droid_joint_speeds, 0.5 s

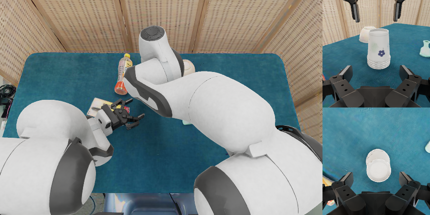R joints 14 32 10 -99 -7 130 33, 614 9 132, -1 0 -100, -77 -63 1, 85. L joints -20 32 19 -138 -130 107 119, 546 93 61, 61 -74 -29, -77 -64 0, 85. Camera 220 -22 889, 37 0 -93, 2 -100 0

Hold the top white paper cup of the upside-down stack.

[0.00, 0.03, -0.01, -0.01, -0.01, 0.05, -0.01, 0.00, 0.00, 0.00, 0.00, 0.00, 0.00, 0.00, 0.00, 0.00]
